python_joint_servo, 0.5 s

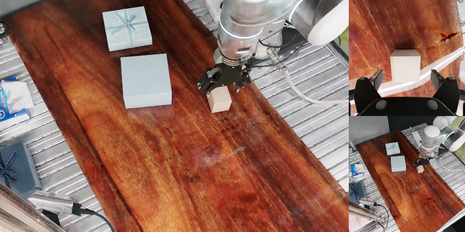R joints -64 31 102 138 46 45 110, 231 141 77, -1 0 -100, -96 29 0, 82. Camera 630 549 998, -23 -39 -89, -89 46 2
arm.servo_j([-1.125, 0.542, 1.787, 2.417, 0.806, 0.791, 1.925])
arm.gripper.move(0.082)

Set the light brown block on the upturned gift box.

arm.servo_j([-1.216, 0.582, 1.863, 2.406, 0.874, 0.808, 1.857])
